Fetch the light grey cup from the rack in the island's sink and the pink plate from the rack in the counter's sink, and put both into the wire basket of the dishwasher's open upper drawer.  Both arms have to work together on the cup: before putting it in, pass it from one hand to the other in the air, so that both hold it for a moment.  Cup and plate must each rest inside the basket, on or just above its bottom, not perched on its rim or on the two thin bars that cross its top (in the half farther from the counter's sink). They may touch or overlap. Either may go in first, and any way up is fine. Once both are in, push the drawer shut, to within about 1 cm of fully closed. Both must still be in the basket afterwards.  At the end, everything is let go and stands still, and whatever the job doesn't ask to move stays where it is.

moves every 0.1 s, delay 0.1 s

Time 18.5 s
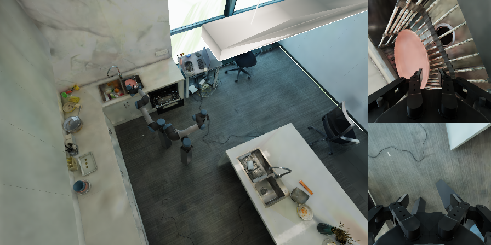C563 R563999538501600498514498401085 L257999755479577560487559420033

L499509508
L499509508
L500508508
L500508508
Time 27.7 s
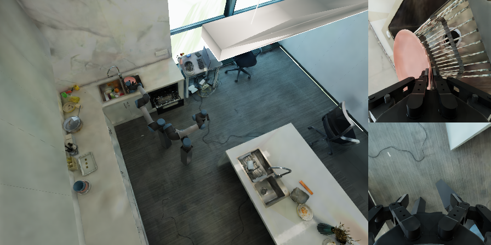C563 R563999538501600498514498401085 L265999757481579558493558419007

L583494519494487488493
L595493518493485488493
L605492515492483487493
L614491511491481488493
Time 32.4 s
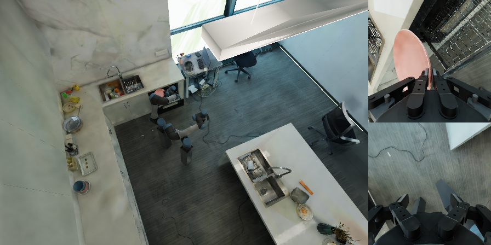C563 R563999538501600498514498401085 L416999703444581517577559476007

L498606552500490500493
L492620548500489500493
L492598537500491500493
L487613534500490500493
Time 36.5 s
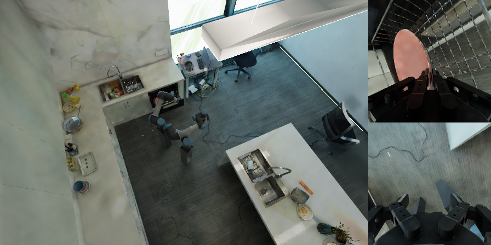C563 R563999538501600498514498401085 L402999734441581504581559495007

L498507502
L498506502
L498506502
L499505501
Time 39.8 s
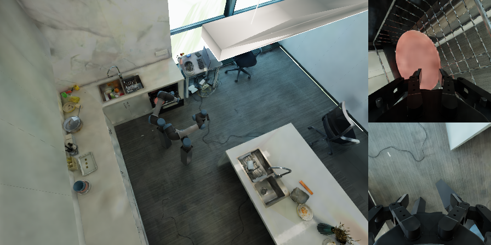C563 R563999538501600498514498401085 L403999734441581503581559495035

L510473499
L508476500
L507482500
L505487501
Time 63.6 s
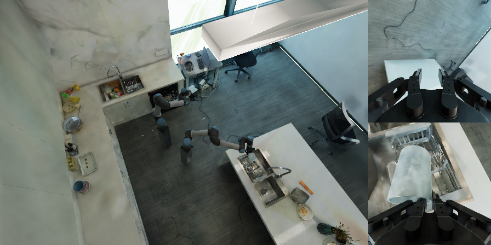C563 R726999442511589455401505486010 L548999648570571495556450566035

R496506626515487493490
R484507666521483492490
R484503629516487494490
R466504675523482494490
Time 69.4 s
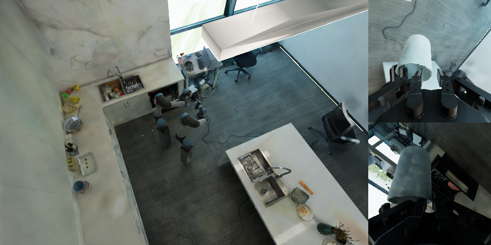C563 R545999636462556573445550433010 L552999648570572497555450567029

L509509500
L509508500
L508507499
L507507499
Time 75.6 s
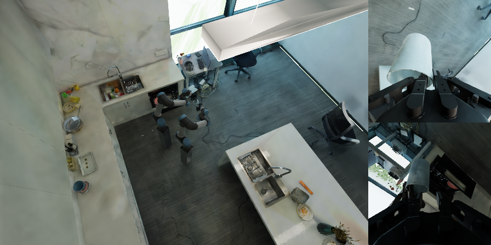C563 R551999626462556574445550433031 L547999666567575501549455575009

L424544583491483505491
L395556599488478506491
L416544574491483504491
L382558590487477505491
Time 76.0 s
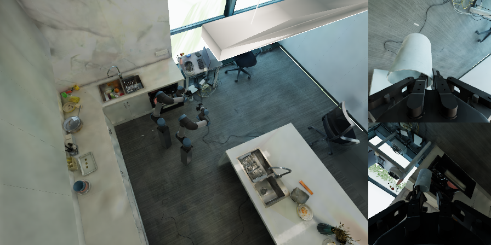C563 R551999626462556574445551433031 L523999691562578506536465587009

L406546568490482503491
L371559579487477503491
L398546558490482502491
L364559564487477502491
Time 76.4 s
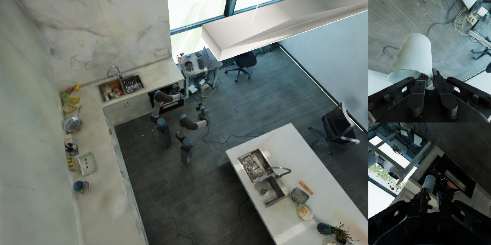C563 R551999627462556574445551433031 L497999709558581509521474594009

L394546546490482501491
L364556548487477501491
L395544534490482500491
L370552533487479499491
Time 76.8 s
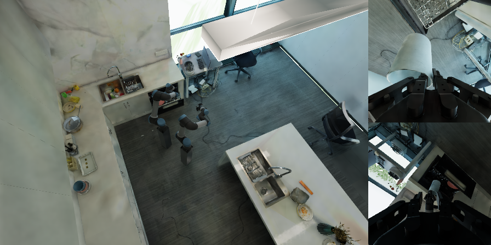C563 R551999627462556574445551433031 L468999721556582511505483598009

L401540522490484499491
L383546519489481498491
L378548513489480498491
L402539509491484498491
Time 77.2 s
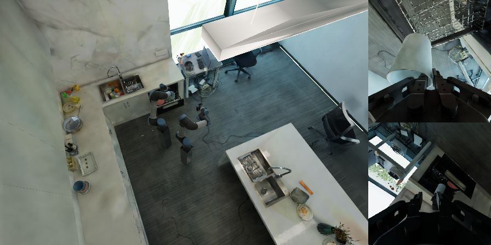C563 R551999627462556574445551433031 L442999727555582512490492599009

L408537504492485498491
L429528501494488498491
L451520500495492499491
L469514499497495499491
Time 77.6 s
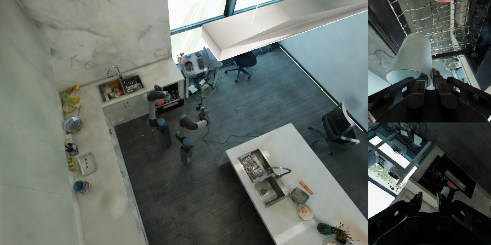C563 R551999627462556574445551433031 L423999728555582514479498598009

L483509499498497500491
L491506499
L496504499
L497504499
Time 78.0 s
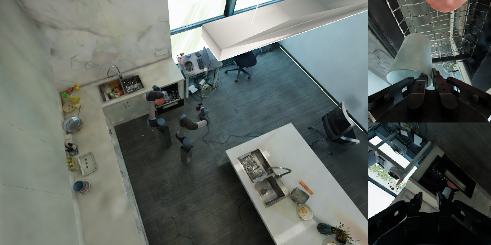C563 R551999627462556574445551433031 L417999728555582514476499597009

L498503499
L499503499
hold
hold
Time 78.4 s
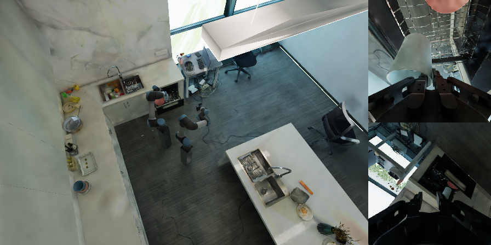C563 R551999627462556574445551433031 L417999727555583514475500597009

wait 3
L501505500
L501511500
L500517500
L500521500
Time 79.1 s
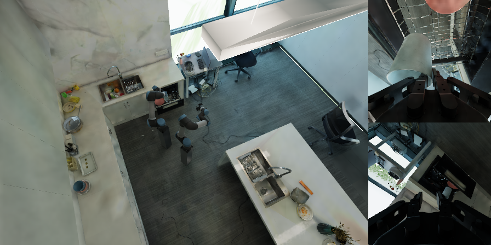C563 R551999627462556574445551433031 L417999727555583514475500597009

L500523500
L501524500
L501524501
L501522501
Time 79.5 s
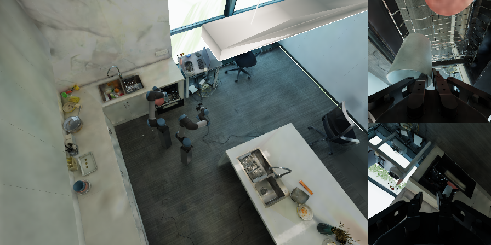C563 R551999627462556574445551433031 L417999727555583514475500597009

L501522501
L501522502
L501523502
L501523502
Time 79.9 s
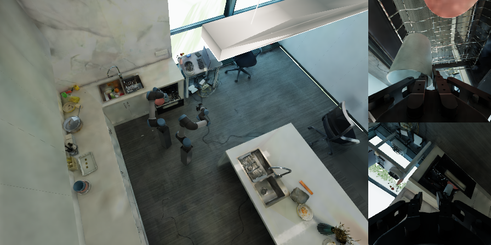C563 R551999627462556574445551433031 L417999727555583514475500597009

L501524502
L501524501
L501524501
L501522501
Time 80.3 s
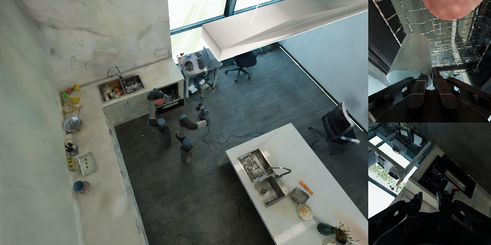C563 R551999627462556574445551433031 L417999727555583514475500597009

L501522502
L501522502
L501523502
L501523502
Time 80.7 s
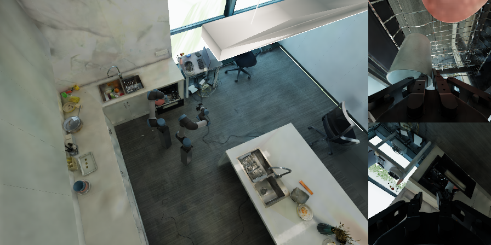C563 R551999627462556574445551433031 L417999727555583514475500597009

L501524502
L501524501500500499491
L501523501
L501522501
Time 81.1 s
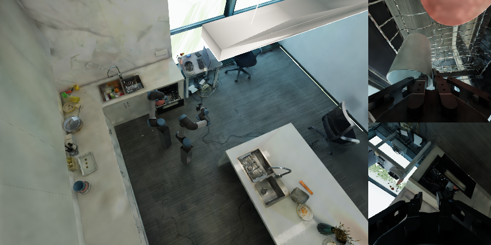C563 R551999627462556574445551433031 L417999727555583514475500597009

L501520502
L500519502
L500517502
L500516502
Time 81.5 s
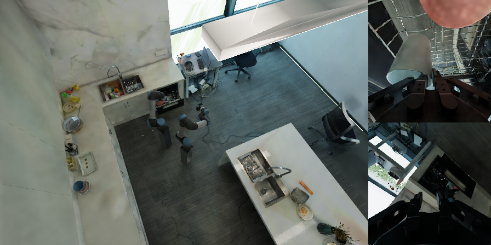C563 R551999627462556574445551433031 L417999727555582514475500597009

L500514502
L500513502
L500511501
L500510501
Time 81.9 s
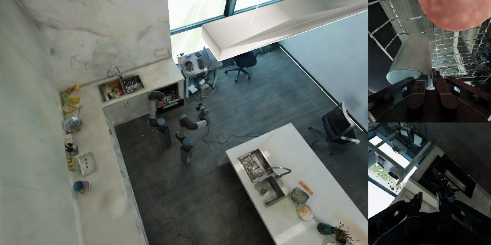C563 R551999627462556574445551433031 L417999727555582514475500597009

L500509501
L500508502
L500507502
L500506502
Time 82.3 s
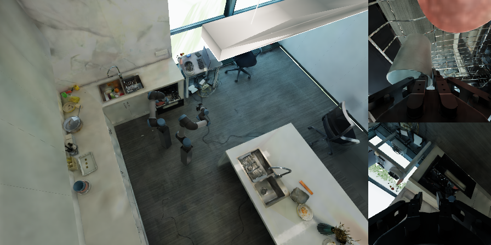C563 R551999627462556574445551433031 L417999727555582514475500597009

L500506502
L500505502
L500505501
L500504501
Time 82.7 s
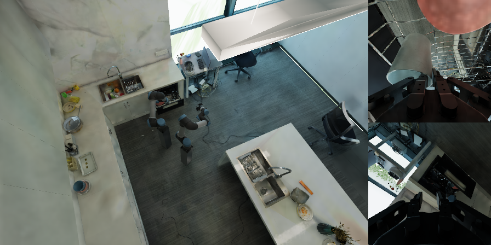C563 R551999627462556574445551433031 L417999727555582514475500597009

L500504501
L500503502
L500503502
L500503502
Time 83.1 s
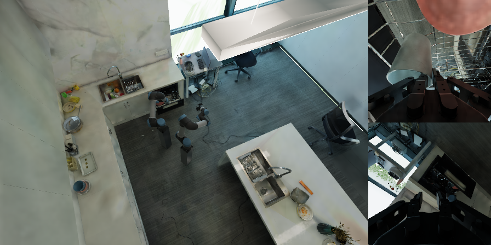C563 R551999627462556574445551433031 L417999727555582514475500597009

L500503502
L500503502
L500503502
L500503501
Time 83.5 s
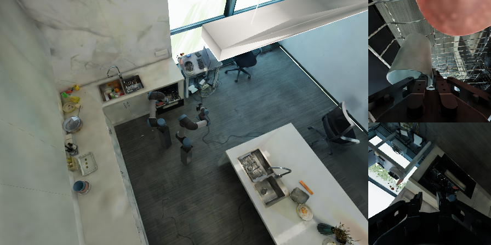C563 R551999627462556574445551433031 L417999727555582514475500597009

L500503501
L500502501
hold
hold
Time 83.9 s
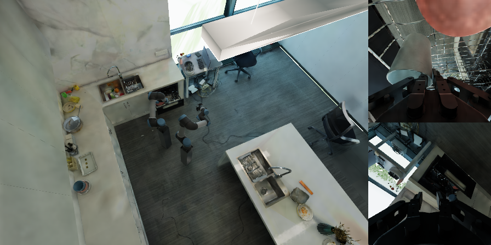C563 R551999627462556574445551433031 L417999727555582514475500597009

hold
L500499502
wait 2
L500500500499500500525
L500500500499500500525
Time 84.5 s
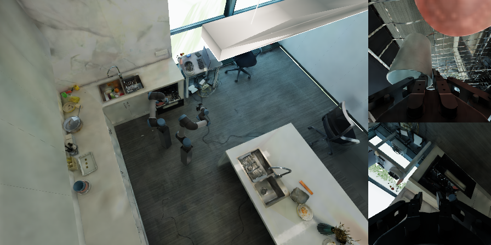C563 R551999627462556574445551433031 L417999727555582514475500597009

L500500499499500500525
L500500499500500500525
L498494499500500500516
L496488499
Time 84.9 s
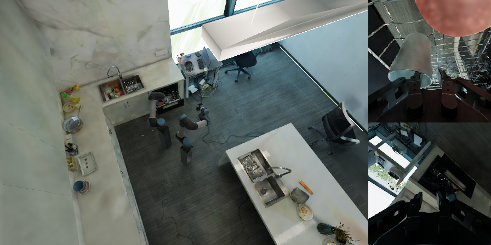C563 R551999627462556574445551433031 L417999727555582513475501597034

L494483499
L493478499
L493476500
L493475499
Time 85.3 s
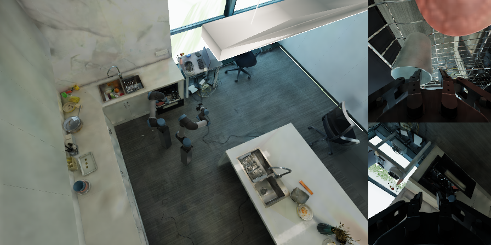C563 R551999627462556574445551433031 L415999727555582513475501597034

L493476500
L496476497
L499476495
L501476493
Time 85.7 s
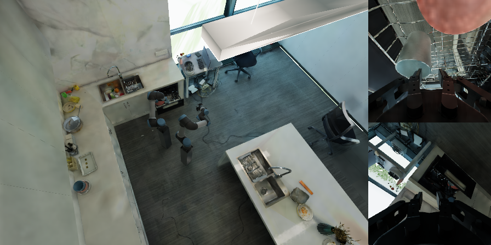C563 R551999627462556574445551433031 L414999727555582513475501597034

L503475492
L504475491
L504475491
L505477492
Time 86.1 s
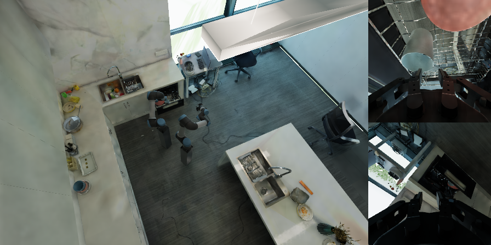C563 R551999627462556574445551433031 L414999725555582514475501597034

L505477492
L505477492
L505477491
L505476491
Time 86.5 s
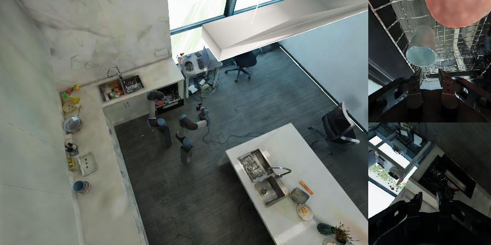C563 R551999627462556574445551433031 L415999723555582514475501597034

L506476491
L506475490
L505478491
L504483493
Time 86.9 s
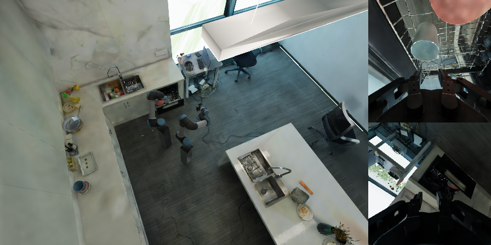C563 R551999627462556574445551433031 L416999721555582514475501597034

L503489496
L502493498
L502496499
L502497499
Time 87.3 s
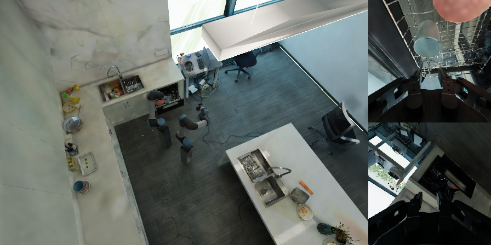C563 R551999627462556574445551433031 L417999720555582514475501597034

L502498499
L501498500
hold
hold
hold
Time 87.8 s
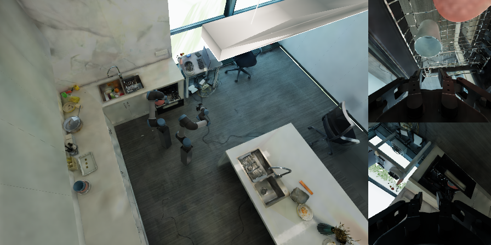C563 R551999627462556574445551433031 L417999720555582514475501597034

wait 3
L503500495501499502496
L506500490503498503500
L509500485505498504500
L510500483505497504490
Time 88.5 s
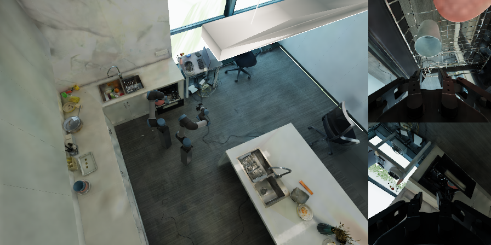C563 R551999627462556574445551433031 L418999719554583515475500597033

L511499482506497504490
L512499481506497505491
L512499480507497505491
L512499480507497505500
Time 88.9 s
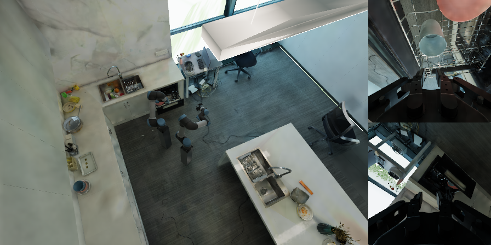C563 R551999627462556574445551433031 L420999715551584520472494596023

L512499479507497505500
L512499479507497505500
L512499479507497505500
L511499481506498505500
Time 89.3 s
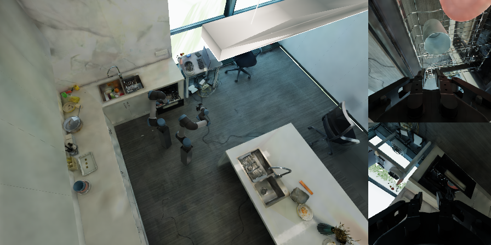C563 R551999627462556574445551433031 L424999709546585527470486595021

L511499482506498505491
L511499481506498505491
L512499481506497505491
L512499480506497505490
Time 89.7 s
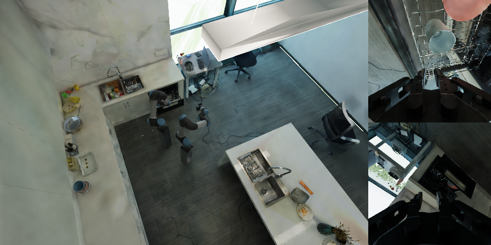C563 R551999627462556574445551433031 L426999705542585531469481593017

L513499480506497505500
L513498479507497505500
L513498479507497505500
L511498481506498505500
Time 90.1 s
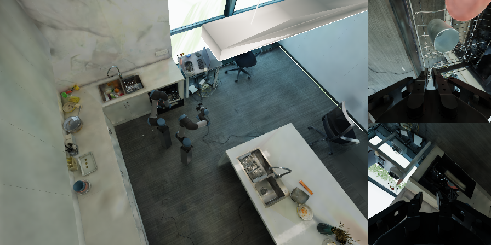C563 R551999627462556574445551433031 L429999700538585536468475591011

L511499481506498505492
L511499481506498505492
L511499481506497505492
L512500480507497505490
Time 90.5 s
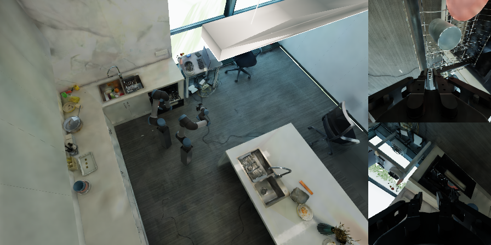C563 R551999627462556574445551433031 L432999695533585542468468589004

L512501479507497505500
L512501478507497505500
L512502478507497505500
L510502482505497504500
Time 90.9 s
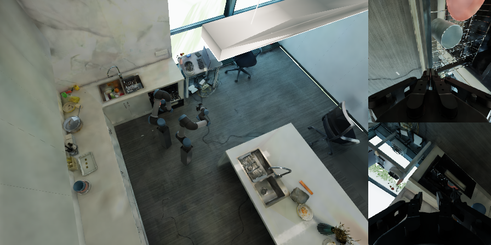C563 R551999627462556574445551433031 L435999691529583547467462586001

L508507485506497505500
L507513489507497506500
L507518491508496507499
L507521493509496508499
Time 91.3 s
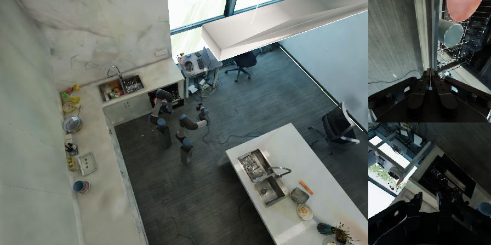C563 R551999627462556574445551433031 L438999688523581553467455583001

L507522493509496508499
L505523496509496507499
L503524499508496507499
L502525501508497506499
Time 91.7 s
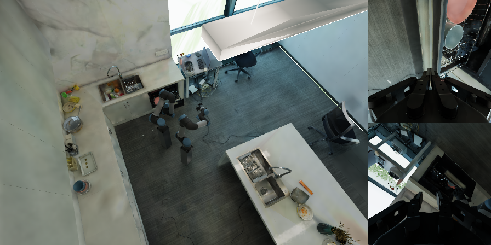C563 R551999627462556574445551433031 L439999687516578560467447578001

L501525503508497506499
L501525504507497506499
L501526504507497506499
L501524504507497506499
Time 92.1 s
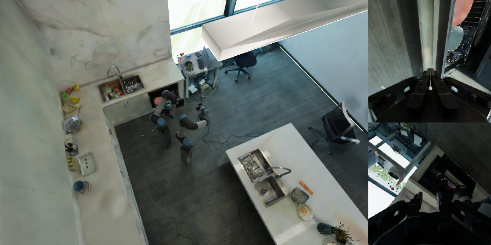C563 R551999627462556574445551433031 L440999687511575565468441574001

L501524505507497506499
L500524506508496506499
L500522507508497506499
L499517507507497506499
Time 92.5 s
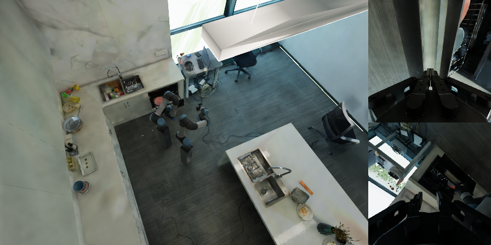C563 R551999627462556574445551433031 L440999689505571570469434569001

L498512507506497505499
L498508508505498505499
L497505508505498504499
L497504508505498504499
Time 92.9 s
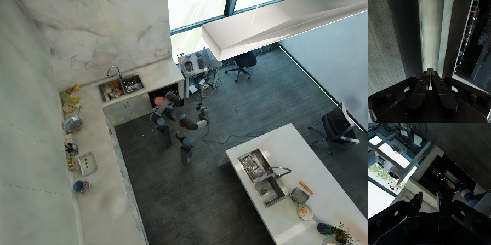C563 R551999627462556574445551433031 L440999691501567574471430565001

L497503508505498504499
L496503508505498504499
L496503508504498504499
L496502508504498504499
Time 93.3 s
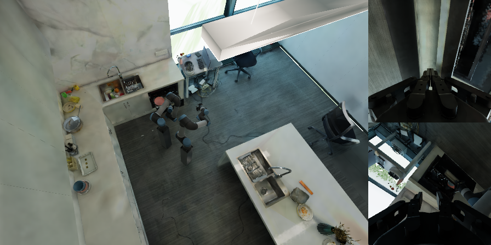C563 R551999627462556574445551433031 L439999693498565576472426561001

L496502509504498504499
L495502510503499503499
L495502512502499502499
L493502515
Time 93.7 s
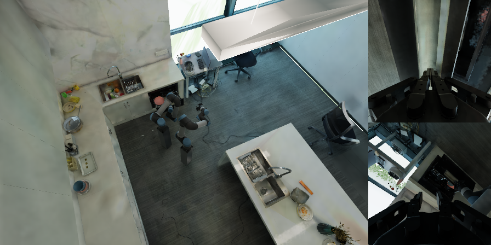C563 R551999627462556574445551433031 L438999695495562578473424559001

L491502518
L491502518
L490501520
L490500521
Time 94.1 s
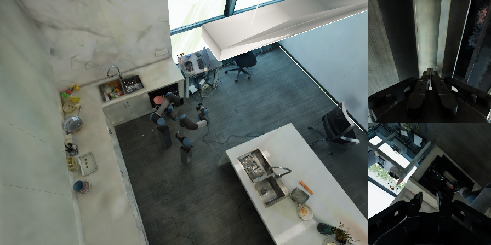C563 R551999627462556574445551433031 L436999699494562579473423558001

L490500522
L490500523
L489500523
L489500524
